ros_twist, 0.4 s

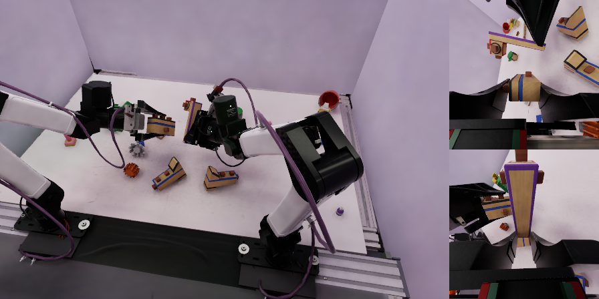R 271 -26 134, 58 72 -39, 50 -68 -53, 31. L 300 76 144, 29 -93 -23, -73 -5 -69, 59. Camera -346 -219 727, 70 11 -71, 15 -99 0

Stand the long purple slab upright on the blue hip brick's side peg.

right_twist: {linear: {x: 0.004, y: 0.030, z: -0.008}, angular: {x: 0.01, y: 0.00, z: 0.02}}
right_gripper: {position: 0.020}
left_twist: {linear: {x: 0.000, y: 0.000, z: 0.000}, angular: {x: 0.00, y: 0.00, z: 0.00}}
left_gripper: {position: 0.047}
